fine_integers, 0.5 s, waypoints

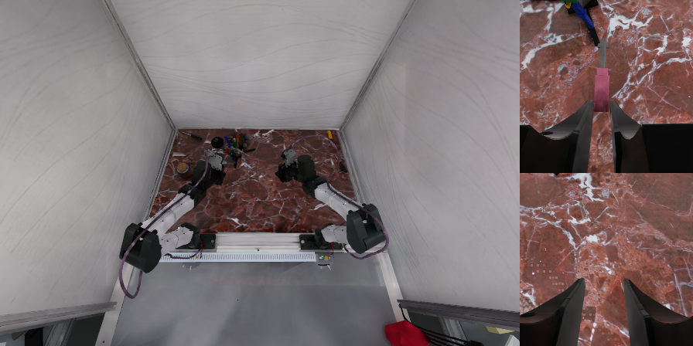R 320 -108 147, 65 61 -45, 65 -75 -7, 36. L 306 180 148, 82 -34 -47, -38 -92 1, 13. Camera -178 4 964, 51 -1 -86, 0 -100 1
32032,-10831,14702,-22302,-7785,-13373,3576,30602,18022,14826,24739,-4801,14897,1292

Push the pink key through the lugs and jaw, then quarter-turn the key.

35253,-3162,15175,-18594,-9750,-14975,3612,34983,18818,21274,23822,-5803,14897,0
